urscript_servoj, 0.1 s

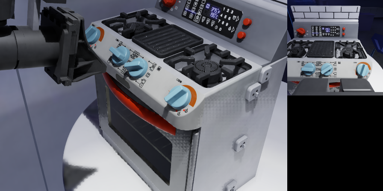R joints -3 74 85 -26 1 1, 399 -24 394, 96 -7 -26, -7 -100 -1, 0. Camera 147 -413 670, 54 60 -58, 74 -67 0
servoj([-0.0519, 1.2891, 1.4838, -0.4545, 0.0180, 0.0098])
rq_move(255)

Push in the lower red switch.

servoj([-0.0819, 1.4002, 1.5227, -0.2717, 0.0186, -0.0024])
